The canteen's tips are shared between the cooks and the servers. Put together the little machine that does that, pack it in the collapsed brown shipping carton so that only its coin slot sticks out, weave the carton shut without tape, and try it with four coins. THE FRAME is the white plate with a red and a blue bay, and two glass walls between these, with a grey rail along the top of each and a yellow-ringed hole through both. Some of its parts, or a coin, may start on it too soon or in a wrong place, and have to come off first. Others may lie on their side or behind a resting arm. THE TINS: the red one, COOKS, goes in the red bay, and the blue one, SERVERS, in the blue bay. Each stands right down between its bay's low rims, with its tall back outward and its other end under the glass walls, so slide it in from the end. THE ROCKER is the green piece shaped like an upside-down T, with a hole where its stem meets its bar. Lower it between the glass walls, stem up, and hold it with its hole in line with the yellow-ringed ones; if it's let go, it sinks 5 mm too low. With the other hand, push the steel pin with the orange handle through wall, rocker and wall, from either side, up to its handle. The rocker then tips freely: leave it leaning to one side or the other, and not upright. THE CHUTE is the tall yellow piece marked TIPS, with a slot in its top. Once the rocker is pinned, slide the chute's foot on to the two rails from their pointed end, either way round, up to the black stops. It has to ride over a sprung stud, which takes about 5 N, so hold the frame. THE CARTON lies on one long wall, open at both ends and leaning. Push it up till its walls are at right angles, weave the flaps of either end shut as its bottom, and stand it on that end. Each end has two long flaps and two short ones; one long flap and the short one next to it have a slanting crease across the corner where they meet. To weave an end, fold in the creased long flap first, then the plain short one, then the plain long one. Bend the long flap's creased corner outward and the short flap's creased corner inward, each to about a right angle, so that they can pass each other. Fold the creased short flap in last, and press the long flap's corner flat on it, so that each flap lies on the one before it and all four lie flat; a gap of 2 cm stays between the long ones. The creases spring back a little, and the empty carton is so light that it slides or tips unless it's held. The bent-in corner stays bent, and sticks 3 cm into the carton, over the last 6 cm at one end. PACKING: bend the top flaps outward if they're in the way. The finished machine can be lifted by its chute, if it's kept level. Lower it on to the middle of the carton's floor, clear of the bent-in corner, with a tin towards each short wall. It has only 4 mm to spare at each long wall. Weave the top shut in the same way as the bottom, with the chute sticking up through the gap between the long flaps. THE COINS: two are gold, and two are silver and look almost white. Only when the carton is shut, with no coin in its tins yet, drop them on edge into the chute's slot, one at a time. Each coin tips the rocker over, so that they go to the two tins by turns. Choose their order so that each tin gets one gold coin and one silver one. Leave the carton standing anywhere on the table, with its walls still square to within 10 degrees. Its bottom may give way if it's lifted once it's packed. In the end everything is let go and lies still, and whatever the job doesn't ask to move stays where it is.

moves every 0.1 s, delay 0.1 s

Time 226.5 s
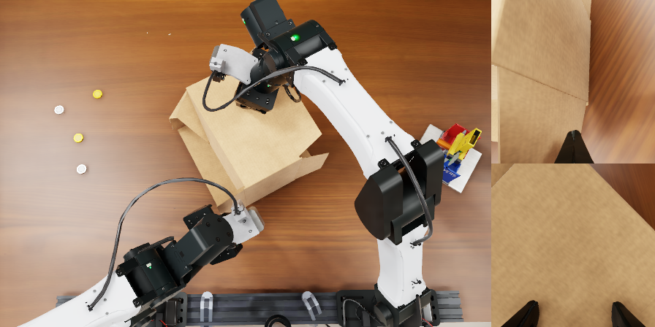C573 R501688349463592515529496596048 L496700291543570557550534421000

R500513493496498499500 L488509528499506504500
R500513493496498499500 L495508529499506503500
R500513492495498499500 L507502530500505502500
R500513492495498499500 L517494532502504500500
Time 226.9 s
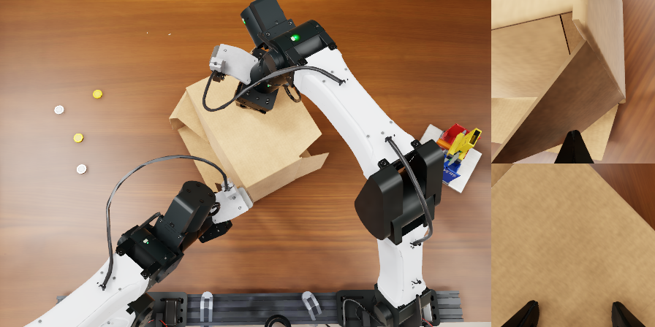C573 R501688349463592515529496596048 L491704301541572556550534420000

R500513493495498499500 L515490524503503499500
R500513493495498499500 L508490515502502499500
R499513493496498499500 L503490510
R499513493496498499500 L503489509503500499500
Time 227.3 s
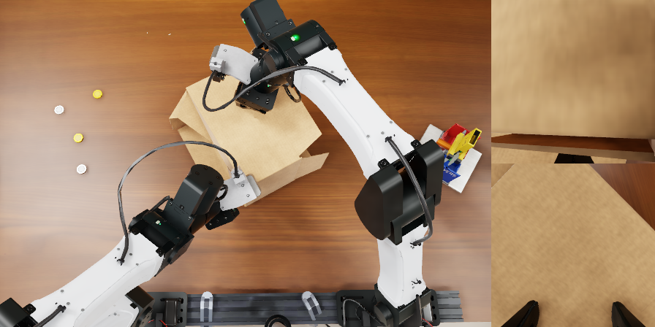C573 R501688349463592515529496596048 L495705307542573554546534418000

R500513493495498499500 L502490509503500499500
R500513492495498499500 L502490509503500499500
R499513493496498499500 L502489509503500499500
R499513493496498499500 L502490509503500499500
R500513492495498499500 L502490509503500499500
R500513492495498499500 L502490509503500498500
R500513493495498499500 L502490509503499498500
R499513493495498499500 L502490509
R499513493496498499500 L502490509
R499513493496498499500 L502490509
R500513492495498499500 L502490509
R500513492495498499500 L501471508505499497500
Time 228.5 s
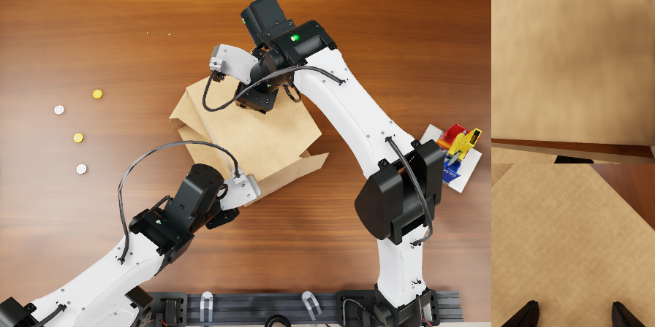C573 R501688349463592515529496596048 L495705307542573554546534418000

R500513493495498499500 L499453506507500495500
R499513493496498499500 L489447493505498493500
R499513493496498499500 L479452481501496492500
R500513492495498499500 L471459468492490488500
